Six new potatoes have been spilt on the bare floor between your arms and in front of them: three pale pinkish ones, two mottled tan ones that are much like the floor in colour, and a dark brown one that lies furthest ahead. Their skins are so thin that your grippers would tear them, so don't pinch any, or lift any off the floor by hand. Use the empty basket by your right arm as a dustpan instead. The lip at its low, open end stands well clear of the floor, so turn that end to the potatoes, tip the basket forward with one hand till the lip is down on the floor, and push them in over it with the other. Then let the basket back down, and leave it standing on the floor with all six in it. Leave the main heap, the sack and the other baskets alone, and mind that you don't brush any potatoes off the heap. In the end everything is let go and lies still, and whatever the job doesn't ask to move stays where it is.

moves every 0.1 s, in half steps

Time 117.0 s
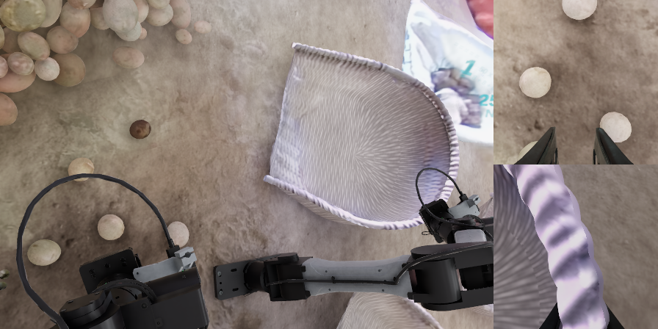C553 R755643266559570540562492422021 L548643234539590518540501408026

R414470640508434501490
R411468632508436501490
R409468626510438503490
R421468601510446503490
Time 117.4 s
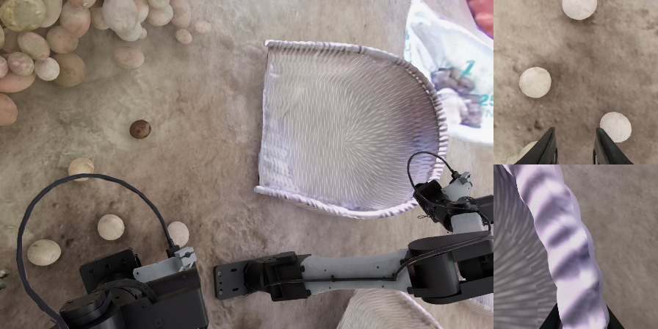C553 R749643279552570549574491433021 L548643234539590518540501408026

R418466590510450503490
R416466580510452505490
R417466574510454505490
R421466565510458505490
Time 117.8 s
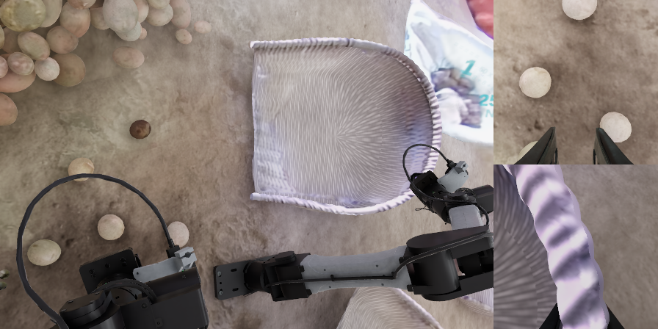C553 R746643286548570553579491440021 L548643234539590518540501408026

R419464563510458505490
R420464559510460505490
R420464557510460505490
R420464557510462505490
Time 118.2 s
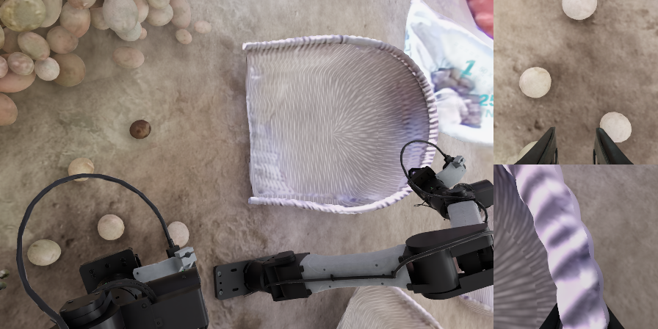C553 R743643289546570554582491443021 L548643234539590518540501408026

R418464554510462505490
R418464552510462505490
R418464552512462505490
R422464549512464505490
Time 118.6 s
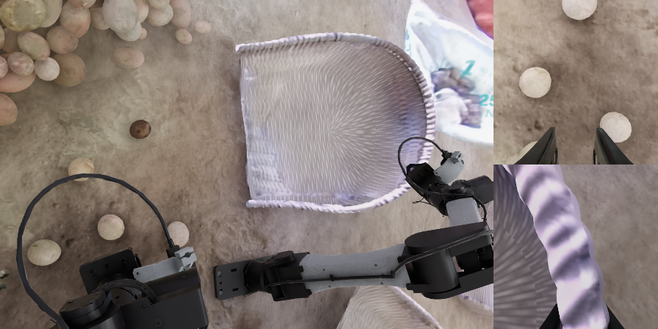C553 R741643291544570556584490446021 L548643234539590518540501408026

R427464543512466505490
R431466539510468505490
R433466539510468507490
R435466538510468507490
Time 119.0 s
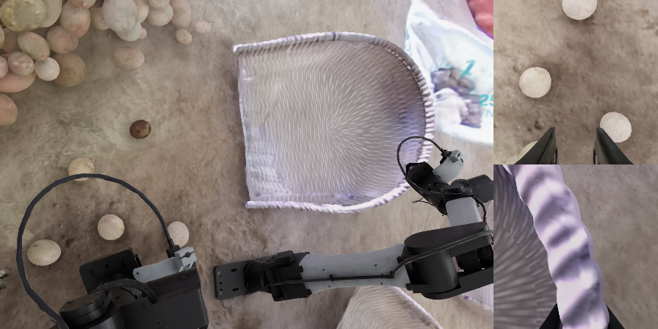C553 R740642292544570556584490447021 L548643234539590518540501408026

R435466540510468507490
R437468536512470507490
R448472530512474507490
R467478520514484507490
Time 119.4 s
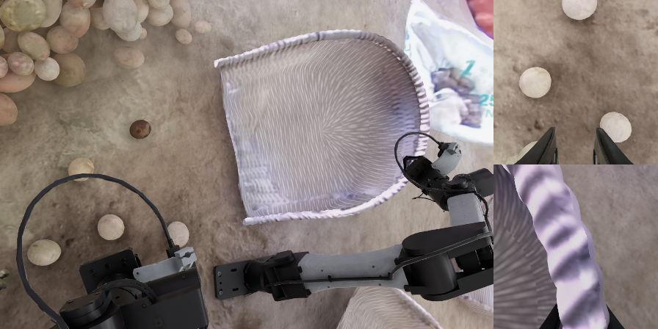C553 R733640296536571561590490458021 L548643234539590518540501408026

R487484509514494507490
R502486504514500505490
R508484503512504503490
R510486503510504503490
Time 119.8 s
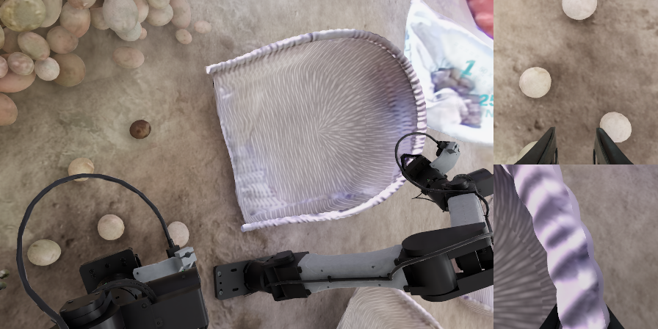C553 R731640297532570564592493462021 L548643234539590518540501408026

R510488503508506501490
R512488501506506498490
R512490501504506498490
R514490499502506496490
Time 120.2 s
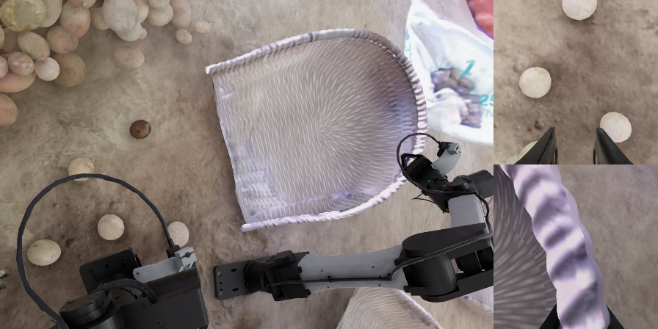C553 R730639297530569565592496461021 L548643234539590518540501408026

R514492501502506496490
R514492501502504496490
R512492501502504496490
R512492501500504496490
R512492501500504496490
R512492501502504496490
R512492499502504496490
R512492501
R510494503
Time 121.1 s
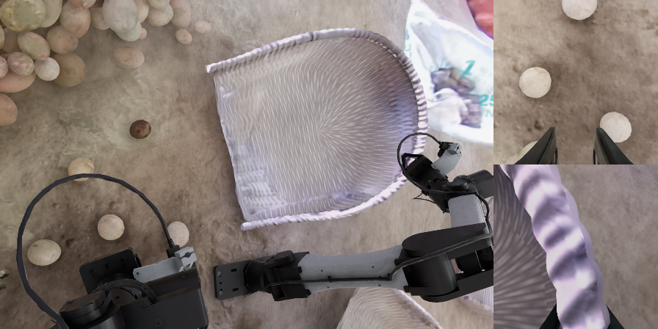C553 R731639297531569565592496461021 L548643234539590518540501408026

R508494501
R508494501
R506496500
R504496500
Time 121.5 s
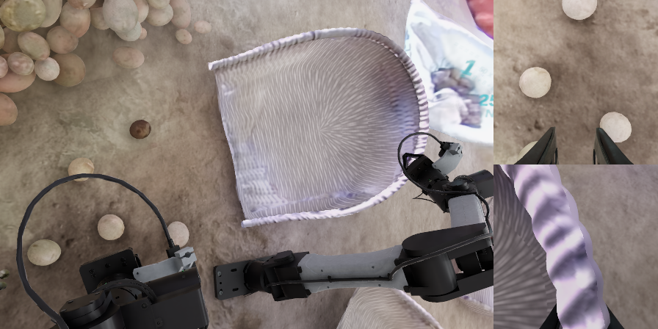C553 R731639297532569566591496460021 L548643234539590518540501408026

R504498500
R504498500
hold
R481498509498494498490 L514514507500502498500
R461496517498490496490 L527526514502504496500
R442496522498486496490 L541540519502506494500
R424498527498482498490 L549552519502508494500
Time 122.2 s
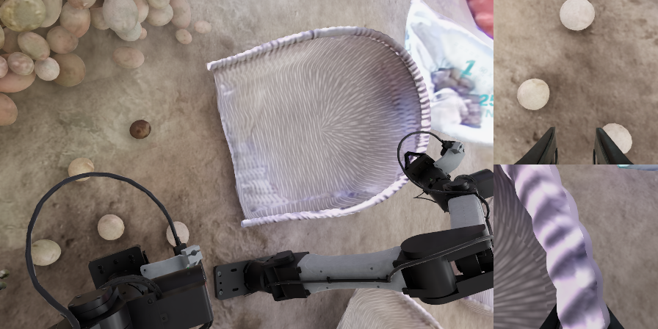C553 R730636298534566567592493460021 L552644235541589518538501408026

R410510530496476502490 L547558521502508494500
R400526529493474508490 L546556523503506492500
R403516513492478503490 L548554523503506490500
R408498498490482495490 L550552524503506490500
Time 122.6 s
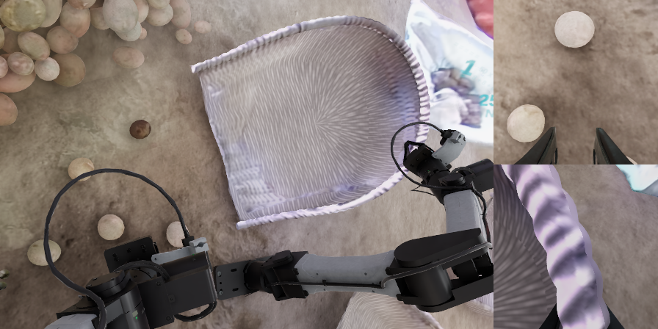C553 R721631303534563570593489465021 L558651238544588518536501407026

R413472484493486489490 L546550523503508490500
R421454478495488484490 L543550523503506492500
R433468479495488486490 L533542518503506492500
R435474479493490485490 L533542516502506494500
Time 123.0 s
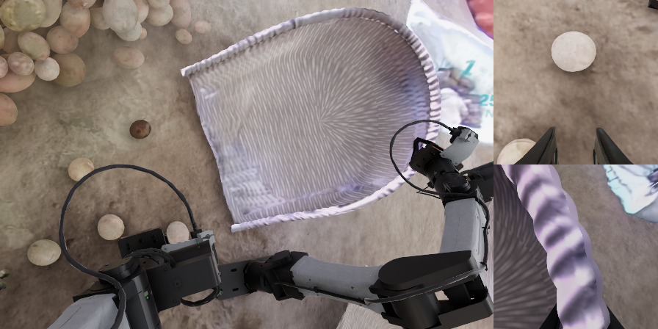C553 R713618301539555574592480466021 L565657240548586518534501406026

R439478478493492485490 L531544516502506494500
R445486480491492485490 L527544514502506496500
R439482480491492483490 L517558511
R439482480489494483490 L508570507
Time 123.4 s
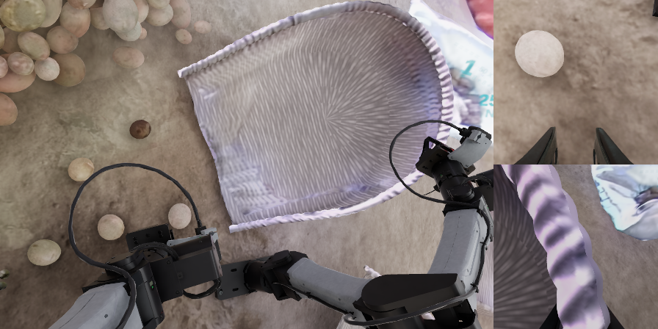C553 R706608299544548576590473465021 L569662242551584518532501405026

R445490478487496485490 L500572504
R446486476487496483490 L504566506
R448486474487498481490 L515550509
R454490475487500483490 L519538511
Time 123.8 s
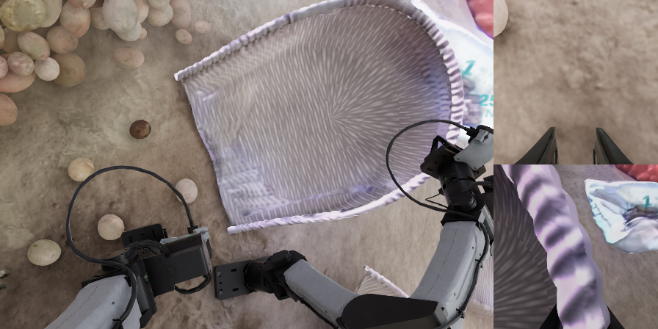C553 R698598296549541577586464465021 L570670242550585517531501405026

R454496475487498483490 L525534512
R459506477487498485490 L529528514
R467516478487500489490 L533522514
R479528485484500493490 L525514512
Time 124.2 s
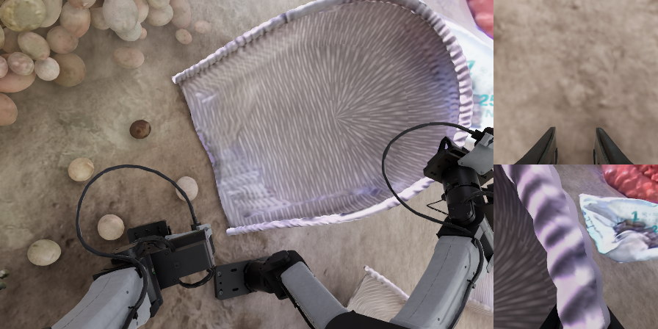C553 R691591293551535579584459464021 L574673244550585517531501405026

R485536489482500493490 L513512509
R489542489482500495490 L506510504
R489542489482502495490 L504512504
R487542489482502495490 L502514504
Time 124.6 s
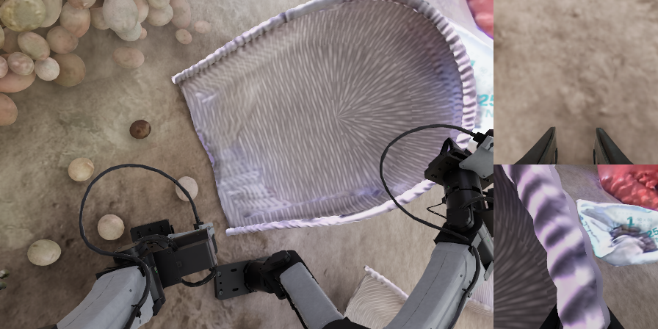C553 R688588292552532579582457463021 L575673244551584518531501405026

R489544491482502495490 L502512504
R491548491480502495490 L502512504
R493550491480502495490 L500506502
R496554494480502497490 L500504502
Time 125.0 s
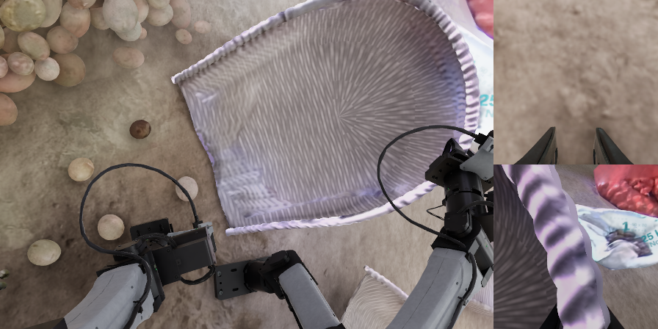C553 R686586290553529580581455462021 L575675244551585517531501405026

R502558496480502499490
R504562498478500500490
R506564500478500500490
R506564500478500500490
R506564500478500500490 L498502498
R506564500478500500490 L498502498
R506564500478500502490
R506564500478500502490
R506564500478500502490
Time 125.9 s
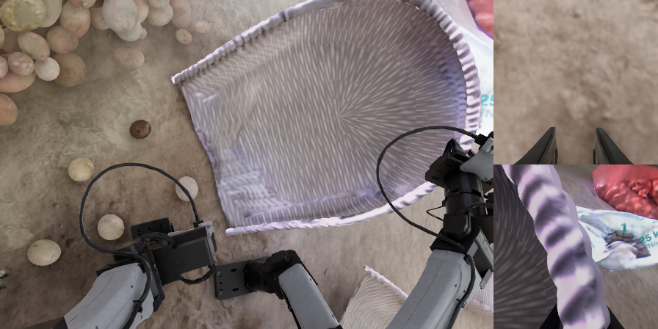C553 R685585290554528580580454462021 L575674245551584517531501405026

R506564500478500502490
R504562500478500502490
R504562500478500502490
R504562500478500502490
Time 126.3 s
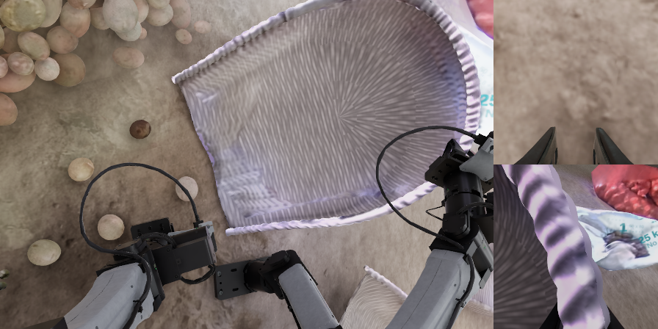C553 R686586290554527579580454462021 L575674245551584517531501405026

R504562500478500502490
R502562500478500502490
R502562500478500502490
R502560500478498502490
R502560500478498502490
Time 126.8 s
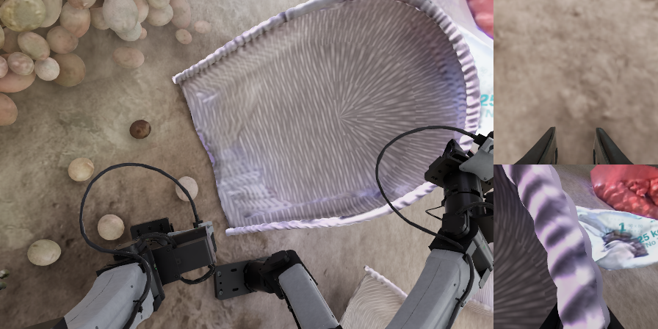C553 R686586290555527579580453461021 L575675245551584517531501405026

R500560500478498502490
R508566505477498506490 L494492528500514496500
R516574507475498508490 L488484555498528494500
R516574507475498508490 L488482555500528494500
R521578510475498510490 L494476560501538492500
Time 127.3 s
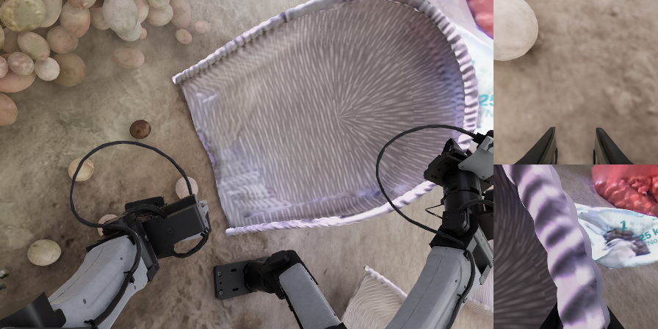C553 R687587291555529578580454461021 L572673254553584514526500403026

R521578510475498512490 L498476554501550490500
R517572509477496510490 L504482534499546492500
R515570511477494510490 L501492542499546490500
R513562511479492509490 L506500534499546492500
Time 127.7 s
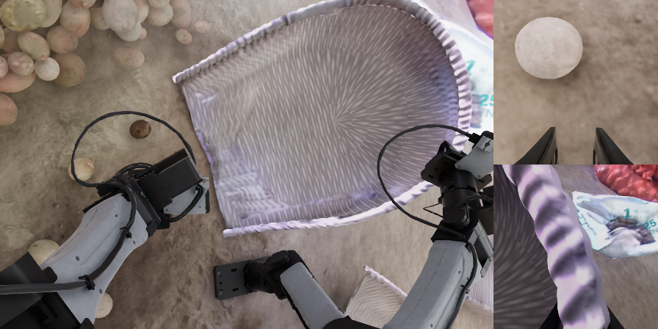C553 R691592291555534576581457461021 L572671264557582505509500400026

R509556513479490507490 L510504533499546492500
R503548512482490505490 L512502529499542492500
R497540512482490501490 L513500521499536492500
R493536512484488499490 L515500511497532492500
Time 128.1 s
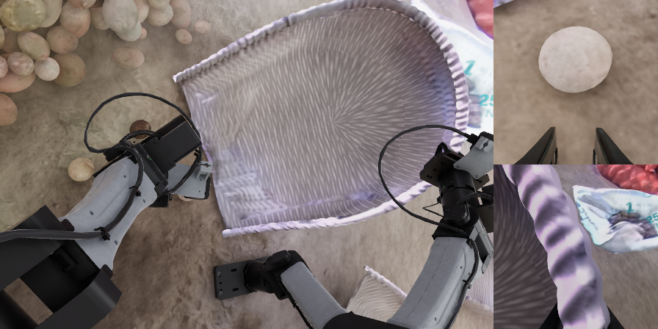C553 R693594291555537575582459460021 L574673271559581496492500400026

R491534511484488499490 L512500503496526494500
R491534511484488499490 L510500495496518494500
R491534511484488499490 L513500491496512496500
R491534511484488501490 L517500487496508496500
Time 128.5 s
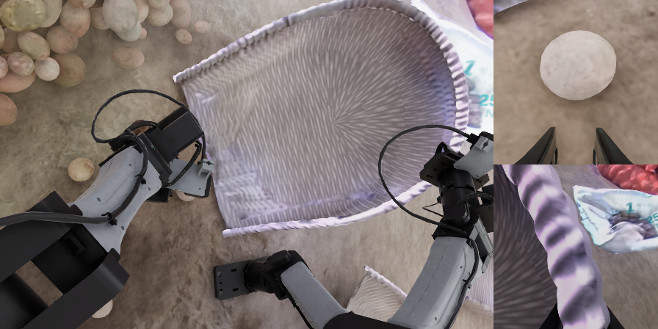C553 R693594291555537575582459460021 L575674272559580491486500401026

R491534511484490501490 L521500489496506496500
R491534509484490501490 L523500490496506496500
R491534509484490499490 L521498489496506496500
R491534509484490499490 L517496489496504496500
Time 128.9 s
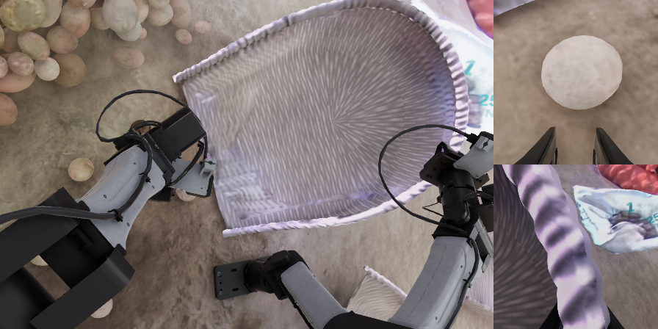C553 R693594291555537575582459460021 L576675272559580491485500401026

R491534509484490499490 L511494491496504496500
R491534509484490499490 L509494491496504496500
R491532507484490499490 L509494491496504496500
R491532507484490499490 L509494491496504496500
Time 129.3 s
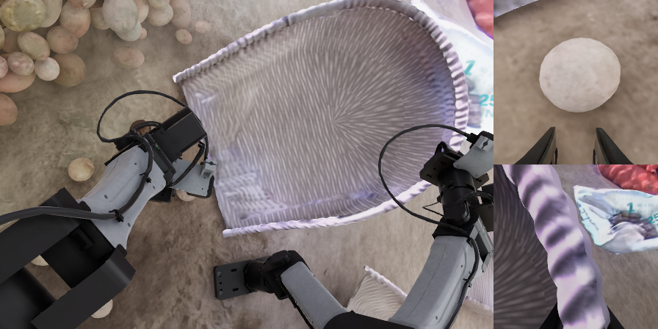C553 R693595292554537575582459461021 L577675272559580490484500401026

R491532507484490499490 L509494493
R489532507484490499490 L506496494
R489532507484490499490 L504498496
R489532507484490499490
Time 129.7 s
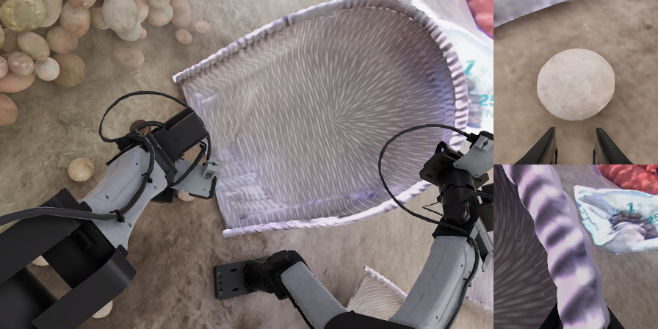C553 R693595292554537576582459461021 L578674271560579489483499401026

R489532507484490499490
R489532507484490499490
R489532507484490499490
R489532507484490499490
R489532507484490499490 L500504500
R489532507484490499490 L500506500
R489532507484490499490 L500510500
R489532507484490499490 L500512502
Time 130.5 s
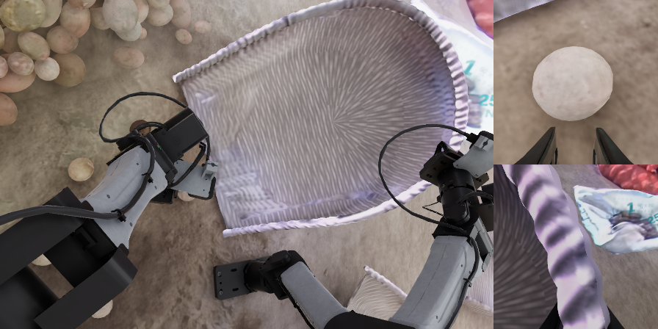C553 R693595292554537576582459461021 L578675271560579488483498402026

R490532505484490499490 L500512502
R489532507484490499490 L500512502
R489532507484490499490 L500510504
R489532507484490499490 L500512502
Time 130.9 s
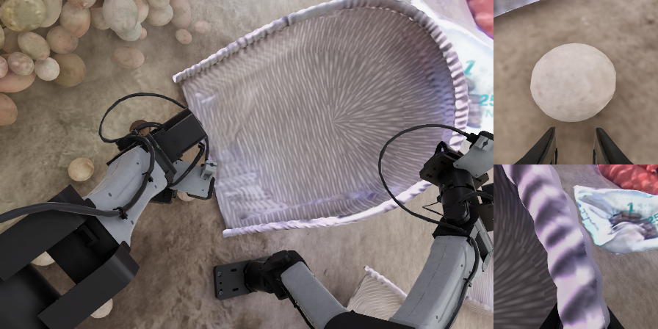C553 R693595292554537576582459461021 L578676271560579488483498402026

R489532507484490499490 L498514502
R490532505484490499490 L498516500
R490532505484490499490 L496518500
R490532505484490499490 L496520500
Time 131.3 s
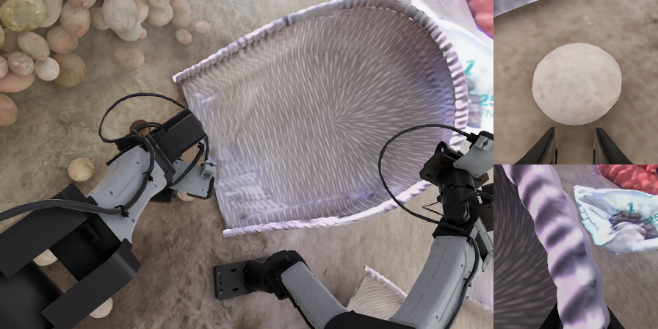C553 R693595292554537576582459461021 L578677272560579488483498402026

R490532505484490499490 L494518498
R490530505484490499490 L494514498
R490530505484490499490 L492514495
R490530505484490499490 L492514495
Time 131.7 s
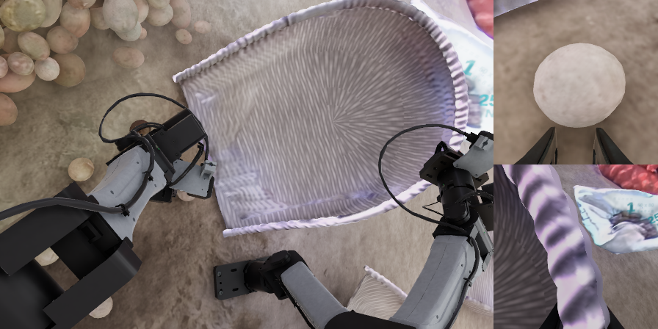C553 R694595292554537575582459461021 L579677272561578488483499402026

R490530505484490499490 L492512495
R490530505484490499490 L490512495
R490530505484490499490 L490512495
R490530505484490499490 L500500500500500500500
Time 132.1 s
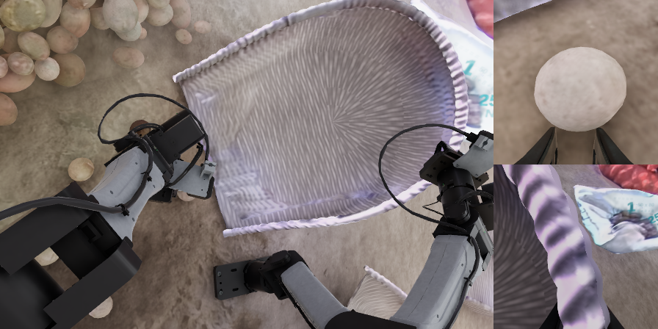C553 R694595292554537575582459461021 L579678272562577489482500402026

R488530505484490499490
R488530505484490499490
R488528503484490499490
R484526501486490497490 L494502498500498502500
R480522499488490497490 L488504497500496504500
R476518498488490495490 L498504496500494504500
R472516496490490493490 L507506492500494504500
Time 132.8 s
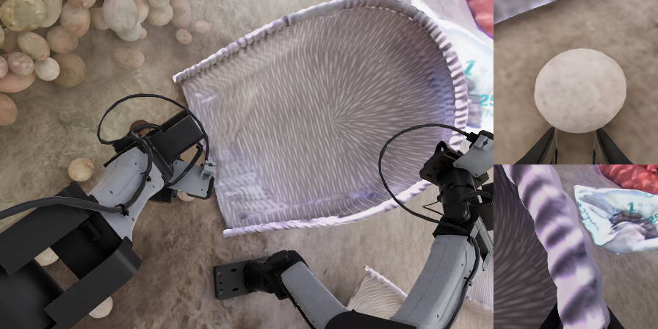C553 R693595292554537576582459461021 L580678272563577489483500402026

R472516496488490493490 L519506491500490504500
R476520496488490495490 L529506490500488504500
R484526497486492497490 L538506495500486504500
R493532491486494499490 L544506497500484502500
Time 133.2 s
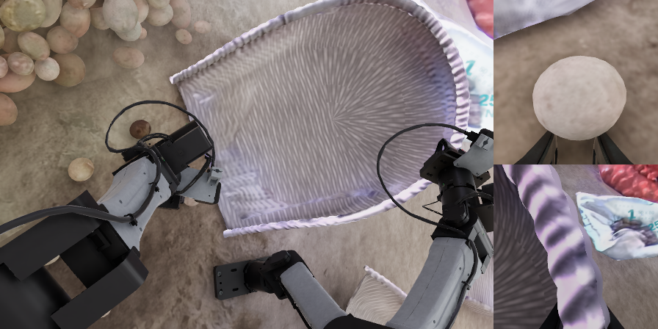C553 R691593293553535577582458462021 L584678269563577490485499401026

R493532491486494499490 L534506504502486502500
R493532491486494499490 L530506508502484502500
R493532491486494499490 L525506510502482502500
R493532491486494499490 L529506510502484502500
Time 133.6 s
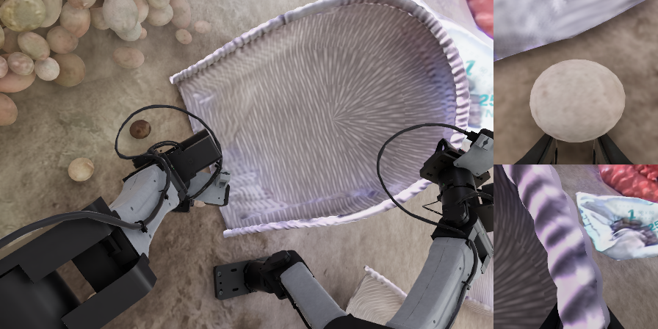C553 R691593293553535577582458462021 L589678268564577493490499400026

R493532491486494499490 L524506508502486502500
R493532491486494499490 L521506510502488502500
R493532491486494499490 L519506509502488502500
R493532491486494499490 L521504510502488502500
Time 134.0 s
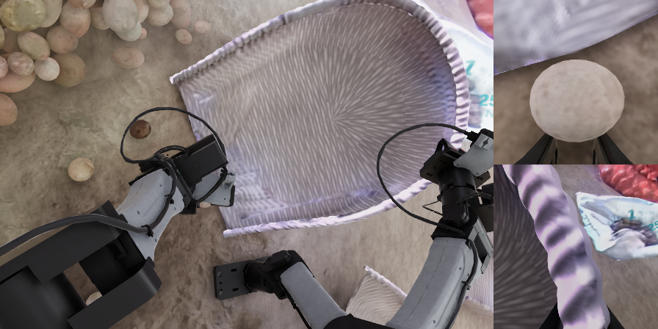C553 R691593293553535577582458462021 L591678268564576495494498400026

R493532491486494499490 L523506510504490502500
R493532491486494499490 L521506510504490502500
R493532491486494499490 L515506509504492502500
R493532491486494499490 L507506509502492502500
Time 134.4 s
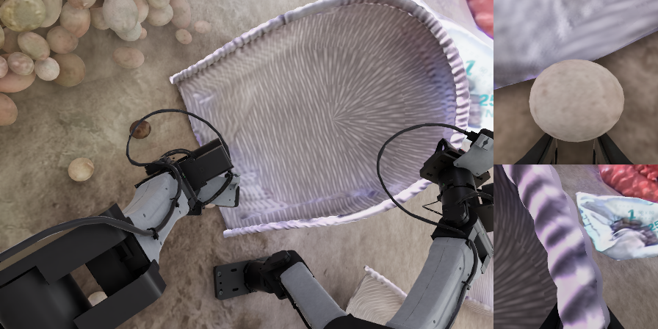C553 R691593293553535577582458462021 L594678268565576496495499400026

R493532491486494499490 L505506510502494502500
R493532491486494499490 L503506510502494502500
R493532491486494499490 L503506510502494502500
R493532491486494499490 L503506510502494502500
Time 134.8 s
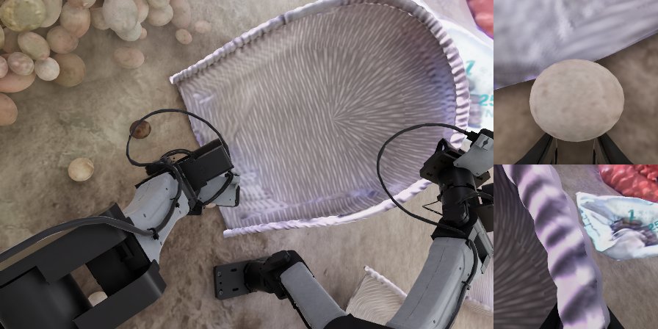C553 R691593293553535577582458462021 L594678268565576496496498400026

R493532491486494499490 L503506510504496502500
R493532491486494499490 L503504508
R493532491486494499490 L518488507503496510500
R493532491486494499490 L532470506503496518500
R512552501484494505490 L538458507505496520500
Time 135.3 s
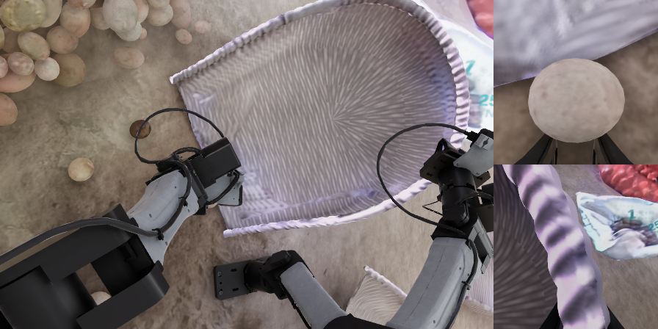C553 R691593293553535577582458462021 L594678267557582495497495400026

R533572510479494513490 L545448509509498515500
R549592517477494520490 L549442511512498505500
R554602524476492524490 L553438512512500499500
R541590519479490521490 L553442512513502491500
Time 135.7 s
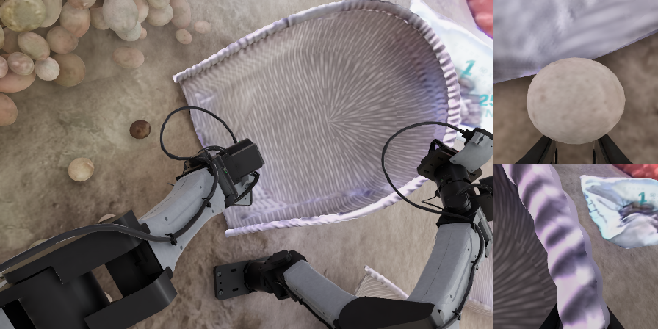C553 R700602296550544575586465463021 L594675267544590495500495400026

R535588516479490521490 L555442512511502485500
R533590516479490521490 L557440510511504481500
R529588514479490519490 L557442510510504479500
R527592512481490521490 L558444508510504479500
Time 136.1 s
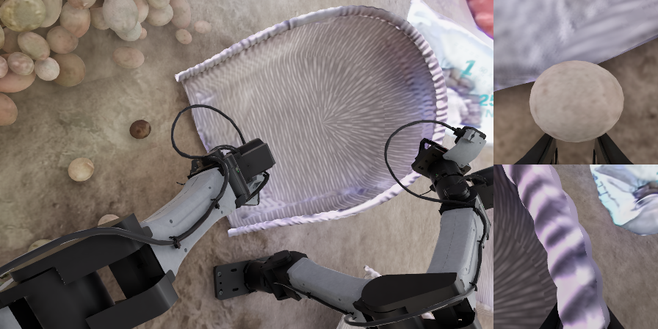C553 R708613299545551573589472465021 L596672268543590496500496400026

R526596508481490521490 L558446508510504479500
R526600508482490523490 L556450508507502480500
R526606508482488525490 L562444508507502480500
R524610506482488525490 L566440507507502482500
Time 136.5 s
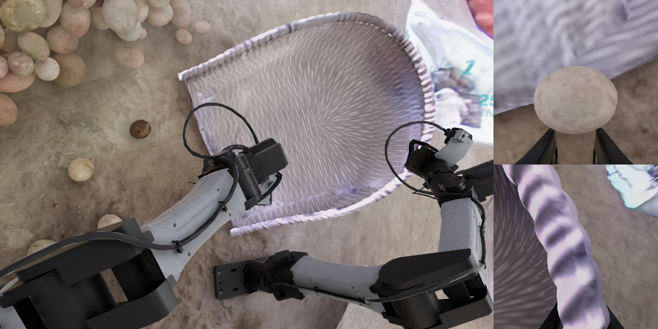C553 R714624301538559571592481466021 L602666269547588498499498400026

R512592503485488519490 L554450504505502486500
R500570500487488513490 L540448499501500490500
R492552503487486509490 L530442500499500490500
R488546503487486507490 L530428502499498486500
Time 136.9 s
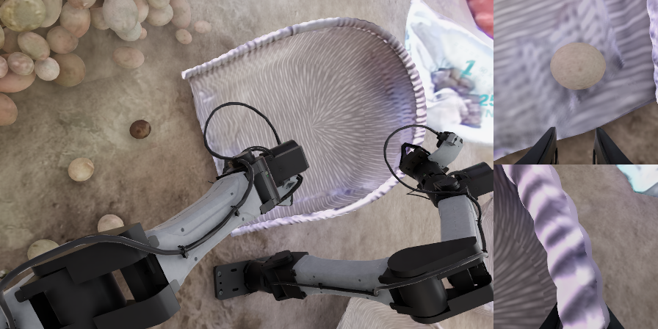C553 R718631301535561571593487466021 L610660269552585500498501400026

R486544503487486507490 L528420498497500482500
R484540499488488505490 L496442476497494486500
R482536499488488505490 L463466455497486490500
R482538499488488505490 L440472442499480490500
